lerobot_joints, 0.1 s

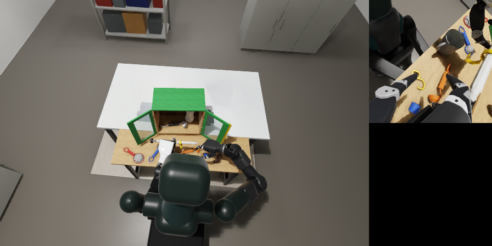R joints -38 -46 23 -24 1 3 54, 328 -95 167, -22 59 -78, 71 65 29, 47, tips 21 63 204, 18 128 202, 3 69 135, -20 76 137, -43 84 138. L joints -7 -5 -23 -38 104 9 -28, 395 60 171, 74 -39 -55, 61 5 79, 15, tips 7 93 183, 9 131 179, 20 97 133, 42 104 129, 65 111 125. Camera -82 -16 1277, 49 2 -87, 9 -100 2
{"right_j1.pos": -38.0, "right_j2.pos": -45.8, "right_j3.pos": 23.2, "right_j4.pos": -23.9, "right_j5.pos": 0.8, "right_j6.pos": 3.2, "right_j7.pos": 54.5, "right_grip.pos": 49, "right_thumb_x.pos": 21.5, "right_thumb_y.pos": 62.7, "right_thumb_z.pos": 204.2, "right_index_x.pos": 17.5, "right_index_y.pos": 127.6, "right_index_z.pos": 202.5, "right_middle_x.pos": 3.4, "right_middle_y.pos": 68.7, "right_middle_z.pos": 134.7, "right_ring_x.pos": -20.2, "right_ring_y.pos": 76.4, "right_ring_z.pos": 136.8, "right_little_x.pos": -43.1, "right_little_y.pos": 84.4, "right_little_z.pos": 138.0, "left_j1.pos": -6.9, "left_j2.pos": -4.9, "left_j3.pos": -23.4, "left_j4.pos": -37.9, "left_j5.pos": 104.2, "left_j6.pos": 9.3, "left_j7.pos": -28.5, "left_grip.pos": 17, "left_thumb_x.pos": 6.7, "left_thumb_y.pos": 93.1, "left_thumb_z.pos": 183.2, "left_index_x.pos": 9.4, "left_index_y.pos": 130.6, "left_index_z.pos": 179.2, "left_middle_x.pos": 19.6, "left_middle_y.pos": 96.9, "left_middle_z.pos": 132.6, "left_ring_x.pos": 41.9, "left_ring_y.pos": 103.8, "left_ring_z.pos": 129.0, "left_little_x.pos": 64.7, "left_little_y.pos": 110.8, "left_little_z.pos": 125.3}

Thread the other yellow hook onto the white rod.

{"right_j1.pos": -42.5, "right_j2.pos": -47.6, "right_j3.pos": 31.3, "right_j4.pos": -25.1, "right_j5.pos": -3.6, "right_j6.pos": 1.3, "right_j7.pos": 54.8, "right_grip.pos": 49, "right_thumb_x.pos": 21.4, "right_thumb_y.pos": 63.4, "right_thumb_z.pos": 204.2, "right_index_x.pos": 17.5, "right_index_y.pos": 127.6, "right_index_z.pos": 202.5, "right_middle_x.pos": 3.4, "right_middle_y.pos": 68.7, "right_middle_z.pos": 134.7, "right_ring_x.pos": -20.2, "right_ring_y.pos": 76.4, "right_ring_z.pos": 136.8, "right_little_x.pos": -43.1, "right_little_y.pos": 84.4, "right_little_z.pos": 138.0, "left_j1.pos": -6.9, "left_j2.pos": -4.9, "left_j3.pos": -23.4, "left_j4.pos": -37.9, "left_j5.pos": 104.2, "left_j6.pos": 9.3, "left_j7.pos": -28.5, "left_grip.pos": 0, "left_thumb_x.pos": 6.7, "left_thumb_y.pos": 92.8, "left_thumb_z.pos": 183.3, "left_index_x.pos": 9.4, "left_index_y.pos": 130.5, "left_index_z.pos": 179.2, "left_middle_x.pos": 19.6, "left_middle_y.pos": 96.9, "left_middle_z.pos": 132.6, "left_ring_x.pos": 41.9, "left_ring_y.pos": 103.8, "left_ring_z.pos": 129.0, "left_little_x.pos": 64.6, "left_little_y.pos": 110.8, "left_little_z.pos": 125.3}
